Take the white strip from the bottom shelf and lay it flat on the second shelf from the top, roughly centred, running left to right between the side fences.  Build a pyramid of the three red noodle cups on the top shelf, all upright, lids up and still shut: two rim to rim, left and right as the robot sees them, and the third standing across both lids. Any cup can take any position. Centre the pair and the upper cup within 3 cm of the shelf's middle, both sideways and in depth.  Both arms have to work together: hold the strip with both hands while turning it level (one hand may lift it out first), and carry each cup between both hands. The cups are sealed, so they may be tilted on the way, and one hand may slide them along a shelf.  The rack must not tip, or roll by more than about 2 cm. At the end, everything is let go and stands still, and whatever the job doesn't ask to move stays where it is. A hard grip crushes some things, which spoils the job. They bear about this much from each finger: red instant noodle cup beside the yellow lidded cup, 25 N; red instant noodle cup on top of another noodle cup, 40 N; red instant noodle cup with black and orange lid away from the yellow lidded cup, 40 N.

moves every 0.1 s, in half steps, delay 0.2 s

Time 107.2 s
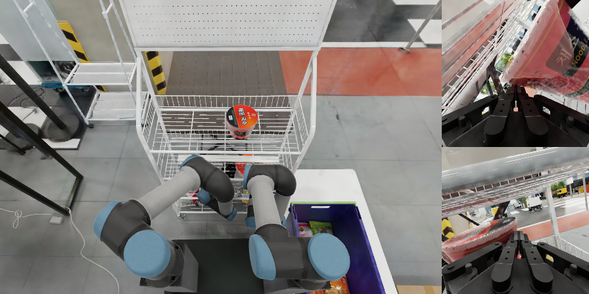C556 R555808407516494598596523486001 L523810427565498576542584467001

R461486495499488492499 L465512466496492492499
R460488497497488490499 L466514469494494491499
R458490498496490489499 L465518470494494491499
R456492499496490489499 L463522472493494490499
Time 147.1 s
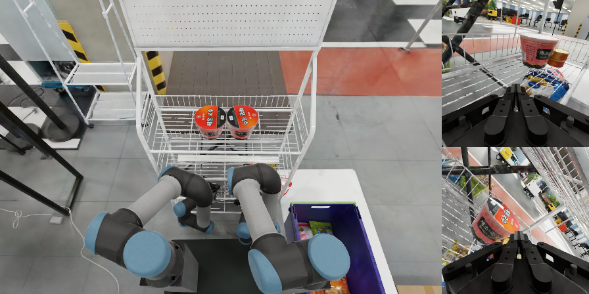C556 R551817392529521593566425497001 L499844403574529561566486426001

R517518508496500495499 L538498519496500502499
R517518508496500495499 L540498520
R517520508496502495499 L543496523496500502499
R518520509496502495499 L545496524496498502499
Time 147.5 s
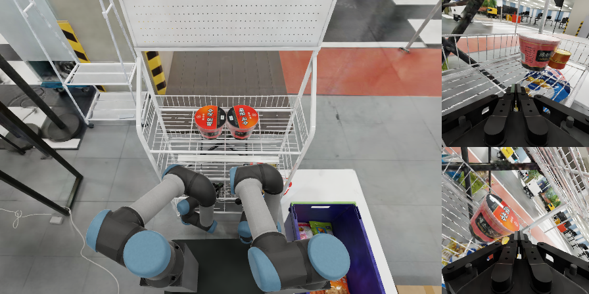C556 R553819394529521593564423498001 L503844406574530561566486426001

R518522509496502495499 L546494525496498505499
R518522509496500495499 L545494524
R518520509496500495499 L545496524
R515518507496500495499 L538496519
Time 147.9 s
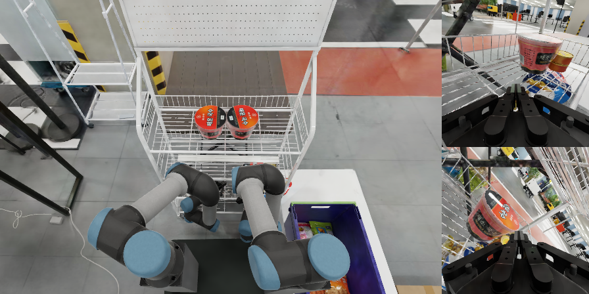C556 R555820395530522593562422498001 L507843408573532561567486427001

R515518507496500495499 L537496518498500503499
R514516505496500495499 L532496517
R514516505 L532496517
R512516504 L531496516496500502499
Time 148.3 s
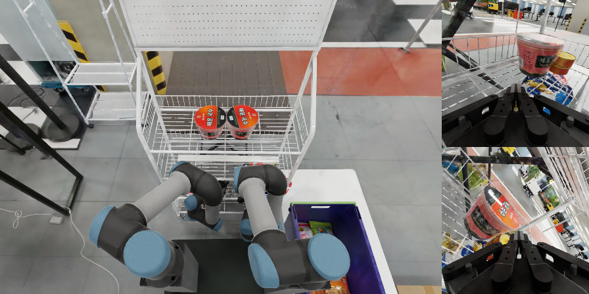C556 R557822397531522593561420498001 L512843411572533561567486427001

R510514503497502498499 L529498515
R510514503 L527498513
R509514502497502498499 L524498511
R510512500 L522498511499500502499
